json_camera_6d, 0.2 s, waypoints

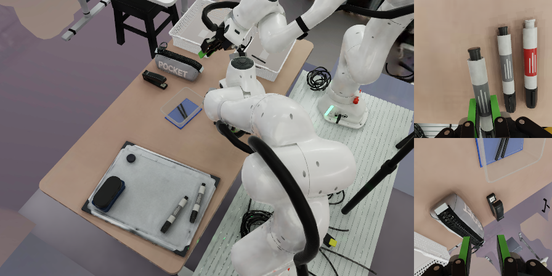R -7 -326 1317, -59 39 71, -66 28 -70, 36. L 100 -43 1299, -1 53 85, 31 -81 50, 19. Camera 1151, 0 -53 -85
{"right": {"position": [-0.007, -0.326, 1.317], "rotation": [0.468, 0.879, -0.094, -0.660, 0.277, -0.699], "gripper": 0.036}, "left": {"position": [0.100, -0.043, 1.299], "rotation": [-0.950, -0.269, 0.160, 0.313, -0.807, 0.501], "gripper": 0.019}}

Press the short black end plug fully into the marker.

{"right": {"position": [-0.007, -0.325, 1.317], "rotation": [0.465, 0.881, -0.087, -0.659, 0.278, -0.699], "gripper": 0.036}, "left": {"position": [0.087, -0.025, 1.344], "rotation": [-0.951, -0.267, 0.158, 0.310, -0.804, 0.508], "gripper": 0.000}}
